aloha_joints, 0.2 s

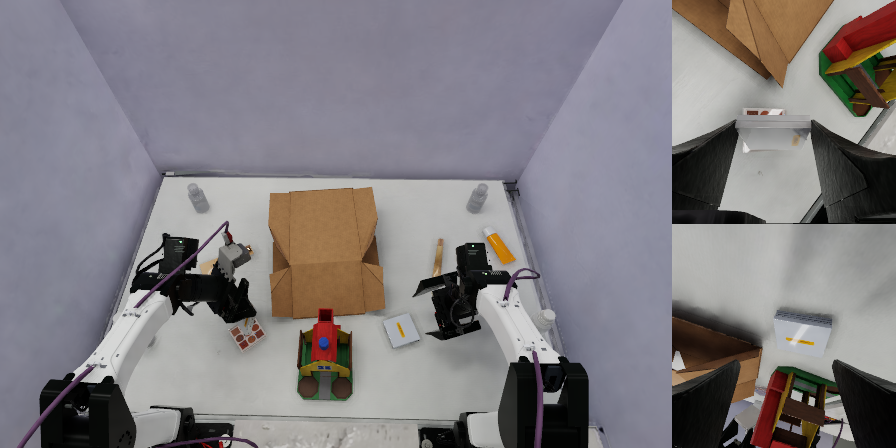R joints 2 84 55 -49 -12 74, 273 -232 85, 20 21 -96, -92 -29 -26, 86. L joints -4 77 54 -40 41 28, 274 193 126, 31 -67 -67, -71 -63 31, 68. Camera -86 -35 980, 56 2 -83, 2 -100 -1
[-0.062, 1.344, 0.942, -0.695, 0.722, 0.485, 0.79, 0.032, 1.467, 0.955, -0.849, -0.214, 1.291, 1.00]

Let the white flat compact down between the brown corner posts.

[-0.118, 1.213, 0.851, -0.520, 0.943, 0.511, 0.32, 0.032, 1.467, 0.955, -0.849, -0.214, 1.290, 1.00]
